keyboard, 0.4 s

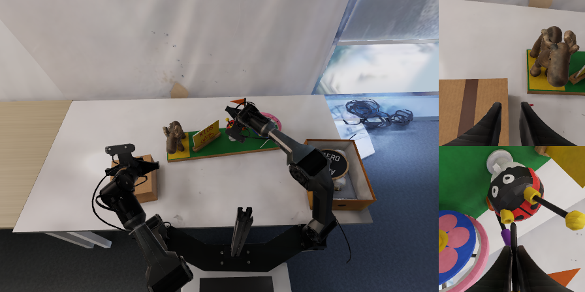R 86 761 634, -1 81 58, -86 -31 41, 5. L -290 681 390, -11 64 76, 99 1 14, 17. Camera 966, -1 84 55, 100 1 0

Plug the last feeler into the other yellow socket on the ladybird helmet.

R> d1 f16 w9 i2 q2 l2 x5
